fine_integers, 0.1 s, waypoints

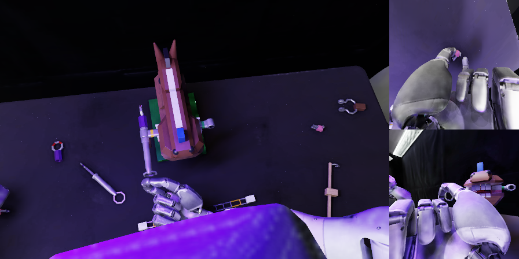R 372 79 154, 45 46 76, 2 -86 51, 0, tips -41 -88 188, -40 -96 192, -27 -77 97, -7 -80 92, 12 -87 82. L 383 466 27, 2 44 -90, 100 -5 0, 28, tips -47 73 189, -45 114 194, -27 81 96, -7 82 90, 12 88 79. Camera 173 13 798, 42 -6 -91, -13 -99 0
37164,7891,15422,6953,7885,28531,0,-4060,-8842,18750,-3975,-9571,19178,-2741,-7709,9711,-725,-7971,9216,1185,-8675,8180,38251,46639,2733,-20262,-19187,-4620,2803,-4718,7305,18901,-4505,11401,19435,-2670,8083,9620,-707,8199,8953,1209,8822,7900

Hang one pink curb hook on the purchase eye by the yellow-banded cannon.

37244,7865,15487,6934,7841,28554,0,-4082,-8798,18781,-3965,-9538,19158,-2739,-7707,9714,-724,-7968,9219,1185,-8675,8180,38235,46443,2530,-20267,-19313,-4568,3041,-4689,7377,18880,-4474,11318,19409,-2664,8076,9631,-708,8199,8952,1208,8822,7900
